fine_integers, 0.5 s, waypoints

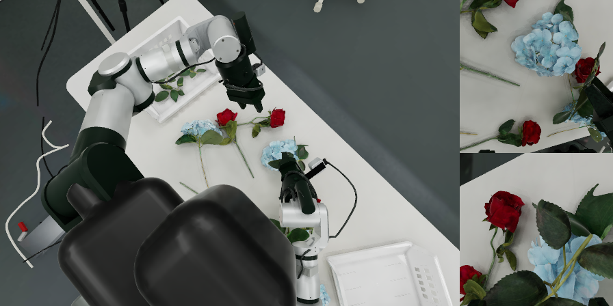R 391 -34 178, 51 47 -72, -3 -83 -56, 65. L 401 183 301, -3 -54 -84, 32 -80 50, 50. Camera 153 20 1056, 13 13 -98, 72 -69 0
39144,-3396,17781,-24775,2458,-6750,6509,40099,18305,30059,25483,4022,-1628,4998

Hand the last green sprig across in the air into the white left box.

35284,7943,23021,-21170,313,-5439,2400,40084,18305,30040,25485,4022,-1636,4970
